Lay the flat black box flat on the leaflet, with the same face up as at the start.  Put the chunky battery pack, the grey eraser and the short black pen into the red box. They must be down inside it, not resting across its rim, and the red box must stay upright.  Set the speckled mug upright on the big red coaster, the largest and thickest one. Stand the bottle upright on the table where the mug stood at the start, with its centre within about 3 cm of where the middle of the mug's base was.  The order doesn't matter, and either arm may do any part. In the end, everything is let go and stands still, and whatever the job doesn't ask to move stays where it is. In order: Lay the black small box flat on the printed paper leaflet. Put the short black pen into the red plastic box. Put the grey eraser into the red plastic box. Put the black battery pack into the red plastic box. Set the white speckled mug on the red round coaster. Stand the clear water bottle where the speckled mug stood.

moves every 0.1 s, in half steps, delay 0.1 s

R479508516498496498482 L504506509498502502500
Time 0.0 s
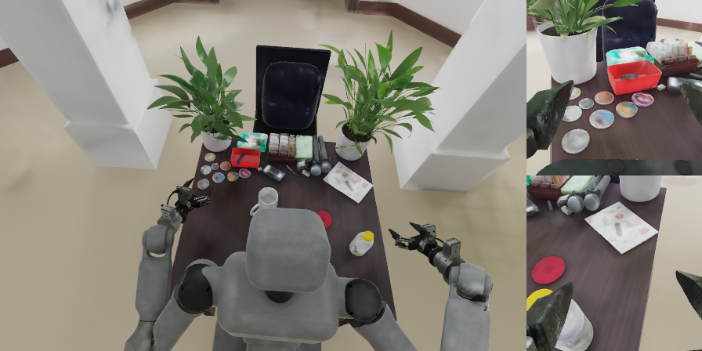C557 R635755355476557579595498530089e621720213 L446753401536523591593501463088e415766250

R459516532495492497482 L510512519494506503500
R427524554493486495486e556458538 L511516524494506503500e442468529
R411530568491484494495e573446555 L511518526494506503500e434458527
R398542566486482492500 L516532530489510506500
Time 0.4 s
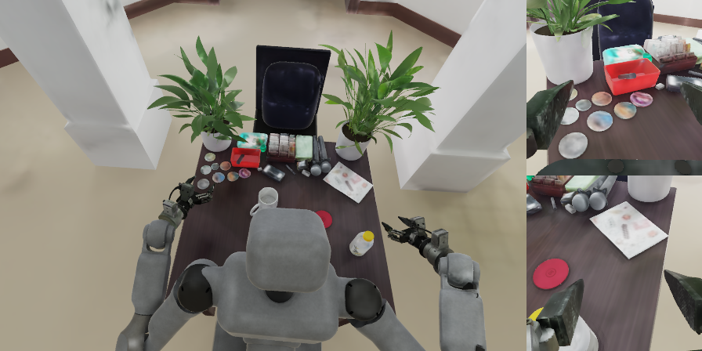C557 R625759365474561575593496536071e629716220 L448755406539527588591502459088e407762255

R398540566488482492500 L519532537489510508500
R397534568491480494500e583460607 L518528543491510508500e429452566
R399532572491480494500e582454625 L520530543489512506500e423436569
R403540567488480492500 L518536543487512508500
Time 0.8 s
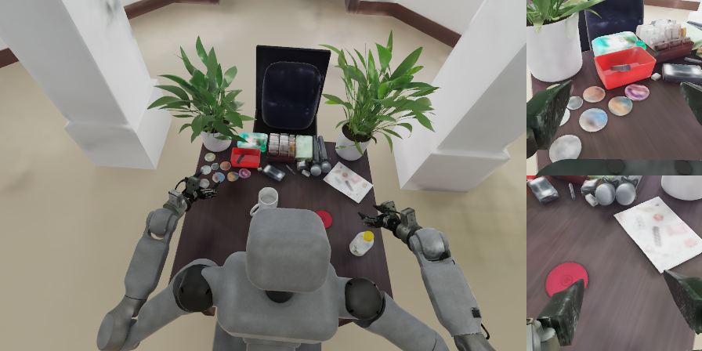C557 R606766379469567567589494546071e645709240 L453761413544535582587503451088e395753267

R403538567488482492500 L518534543489512508500
R403538569488482492500 L519532545489512508500e446428581
R403534571490480492500 L519532545489510508500e445412588
R406534573490482492500 L514534544488510510500
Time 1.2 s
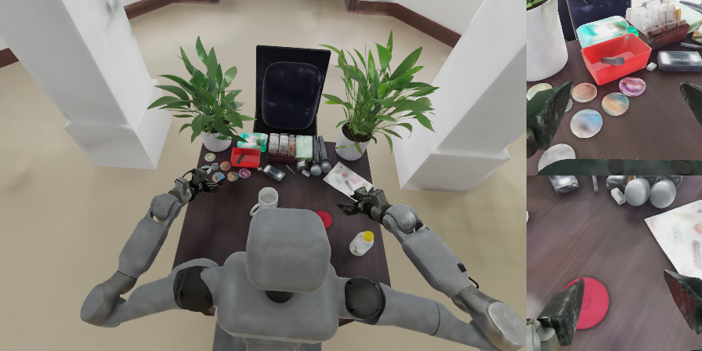C557 R588773393466574558582494557071e655705270 L457767422549544575583504444088e385743283

R407534570488484492500 L518536543487512508500
R405536571488482492500 L517530548489512508500
R408534574490482492500 L517528548489510508500e506502578
R410534574490484492500 L519526549491510508500e513506579
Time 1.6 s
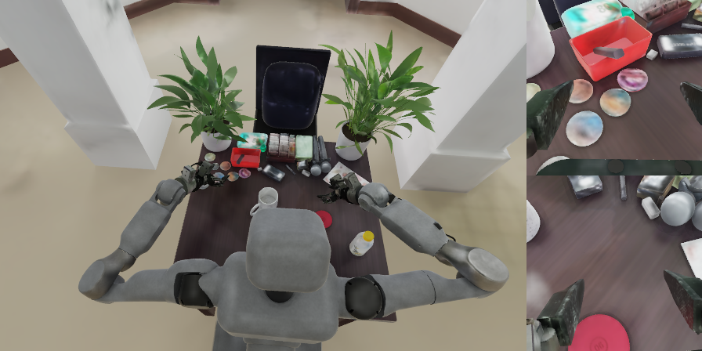C557 R569780407463580548575495566071e653701303 L462774431552553567577503437088e383738299

R412534573492484491500 L519528547489512508500
R412534575492484491500 L519528547489512506500
R410536572488484492500e412458639 L517522548491510506500
R412538571488484490500e396456631 L517524546491508506500e519494570
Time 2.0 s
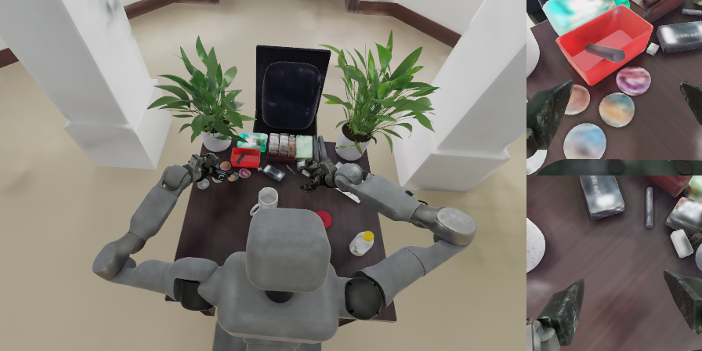C557 R551787421462585537567497574071e640697331 L466780439555561558571503430088e387741314

R417532579492484489500 L519524545491510506500e519484570
R417532579492486491500 L511522537491508508500
R416536575492486491500e371482595 L507518529493506505500
R432532560493490493500e382476575 L509514525494504503500
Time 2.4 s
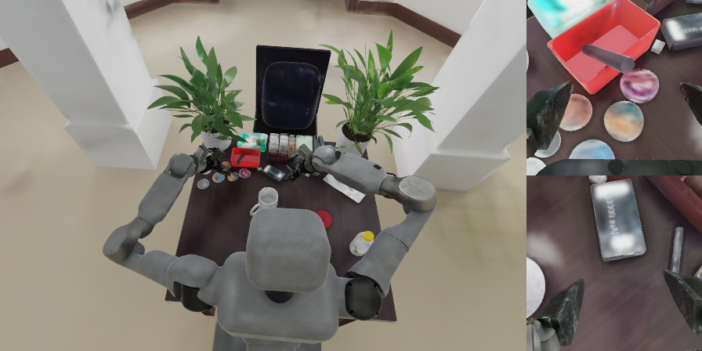C557 R533794435463589527558499582071e620692352 L470784446556566550566501425088e391740326

R454522549496492491500 L506514523494504503500e509480535
R482510532499496494500 L505508513e502478522
R494504511 L495504507
R504504501 L496502501
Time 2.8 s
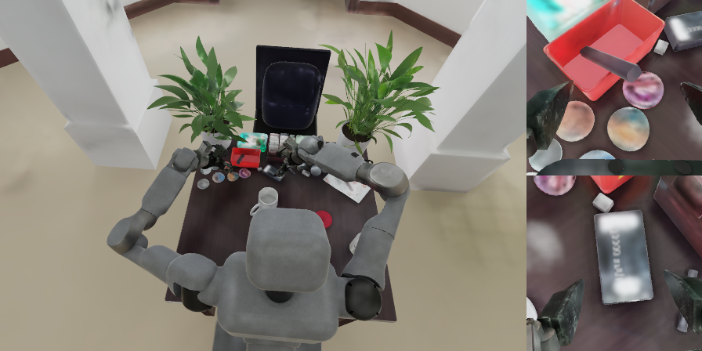C557 R527796442465590524555499584071e606690360 L471786449556568547565500424088e393738331

hold
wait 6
R491516506
R484532511
R474550513
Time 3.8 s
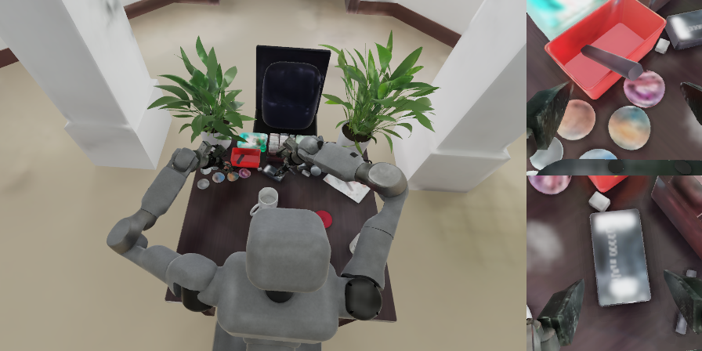C557 R526799443465591524555499584071e603691362 L471786449556568547565500424088e393738331

R473558517e444514525
R478548514e447502520
R492534512
R496516509
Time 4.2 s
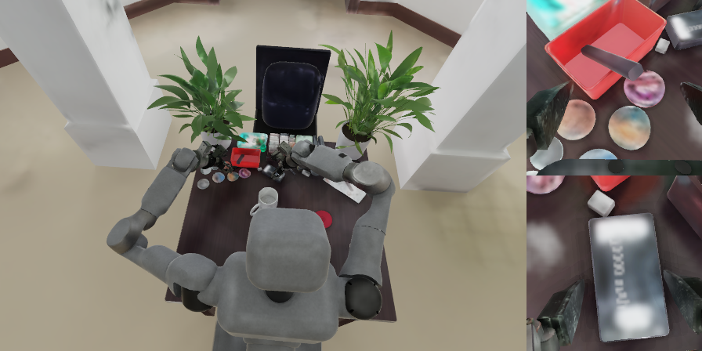C557 R521808446465591524555499584071e596694365 L470786449556568548565500424088e393738331

R494512503
R496506501500500500472
R498502500500500500472e490490502
R498500500500500500479e492488501
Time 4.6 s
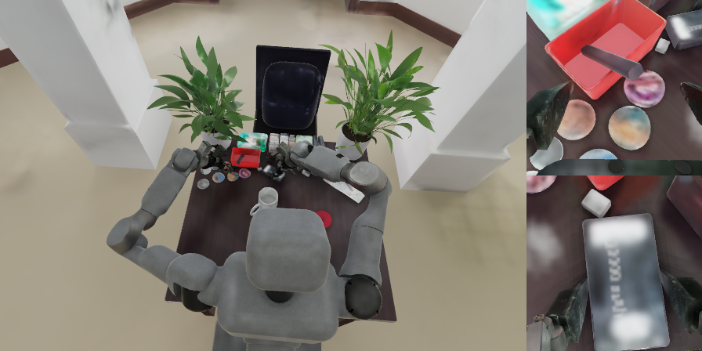C557 R521809446465591524555499583056e594695366 L470786449556568548565500424088e393738331

R500500500502498500487
R500500500500500500487
R500498500500500500486
R500494500
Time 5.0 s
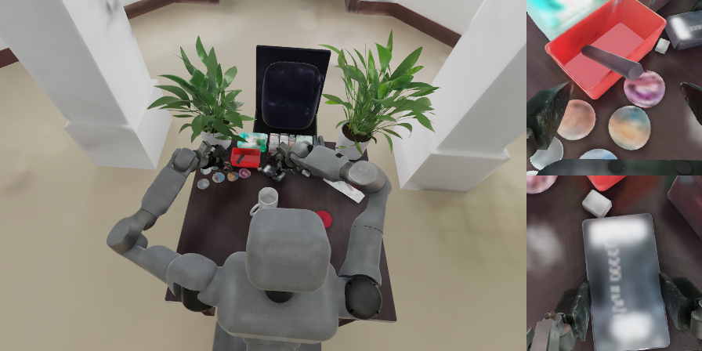C557 R521809446465591524555499584056e594694366 L470786449556568548565500424088e393738331

R500490500
R500474502
R501458504
R499450506e495456495
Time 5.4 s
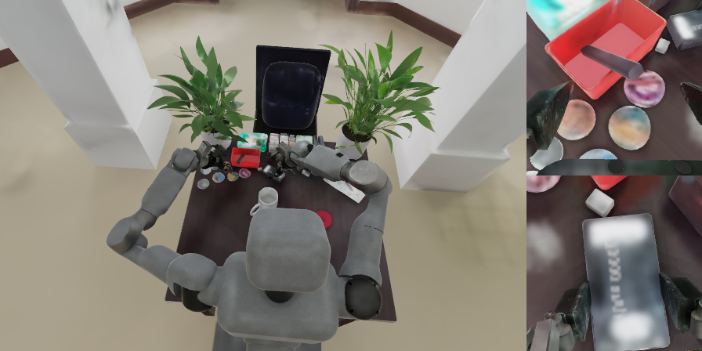C557 R521806445466591524554499584056e594692365 L470786449556568548565500424088e393738331

R497452505e491454494
R501470506
R499486504
R496496501
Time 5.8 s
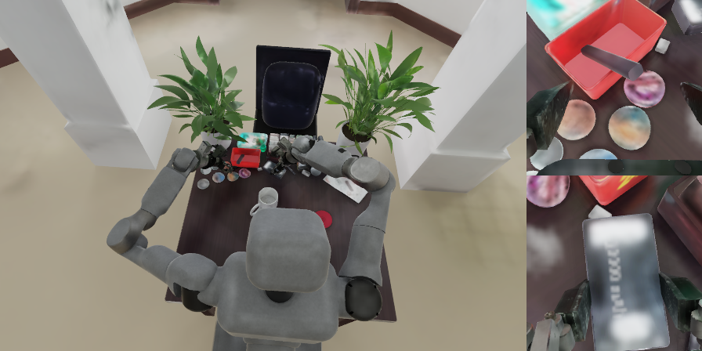C557 R521801446465591524555499584056e593687364 L470786449556568548565500424088e393738331

R494496501
R494496501
R496496501
R498496502
R498496502
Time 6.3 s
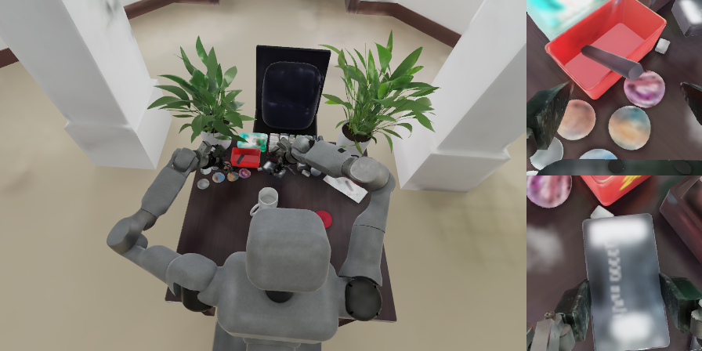C557 R521801446465591524554499584056e594686364 L470786449556568548565500424088e393738331

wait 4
R522500490
R545500477
R580504463
R599504451
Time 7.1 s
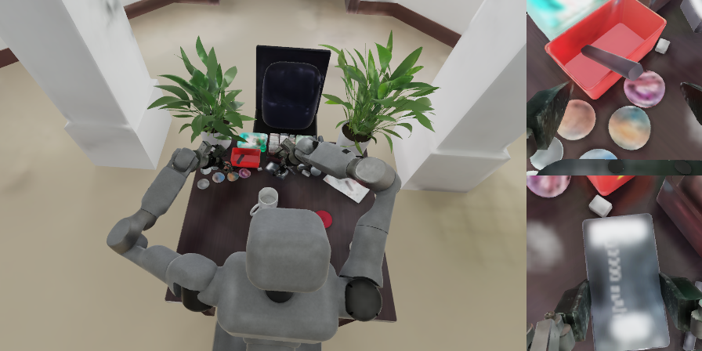C557 R528800442465590525554498584056e600683361 L470786449556568548565500424088e393738331

R609504443e573462456
R609502443e568462451
R611504441
R609504441
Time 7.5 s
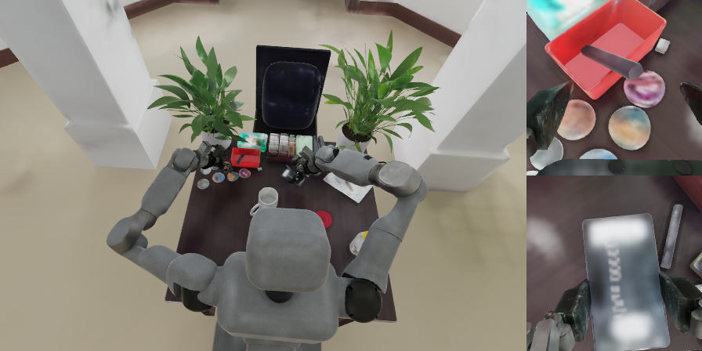C557 R549801432465590525554498584056e614678352 L470786449556568548565500424088e393738331

R607504443
R608502447
R613502461
R617502472
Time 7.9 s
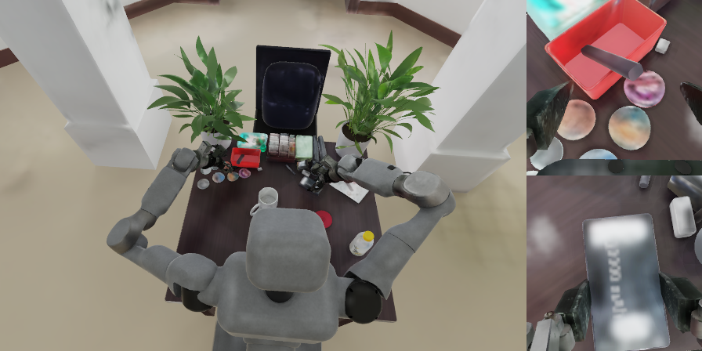C557 R571801422465590524554498584056e627676341 L470786449556568548565500424088e393738331

R619502494
R622502510
R620502533e524528485
R617504547e514536501
